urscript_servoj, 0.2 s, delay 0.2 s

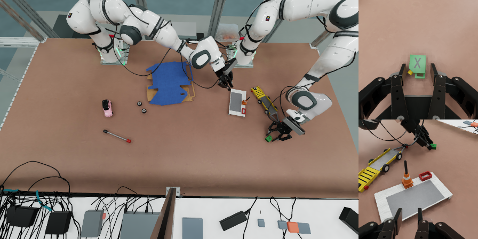R joints 69 73 2 -46 -52 160 60, 331 369 114, 49 60 -63, 78 -63 0, 28. L joints 69 58 -50 -115 -14 165 100, 647 641 14, 47 -53 -71, -75 -66 -1, 49. Camera 839 28 932, -32 0 -95, -2 100 1
servoj([1.2036, 1.2713, 0.0312, -0.8032, -0.9113, 2.7887, 1.0537]) # right
rq_move(174) # right
servoj([1.2110, 1.0154, -0.8744, -2.0136, -0.2467, 2.8816, 1.7427]) # left
rq_move(114) # left

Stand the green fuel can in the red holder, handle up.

servoj([1.2150, 1.0133, -0.8763, -2.0155, -0.2432, 2.8773, 1.7217]) # left
rq_move(136) # left
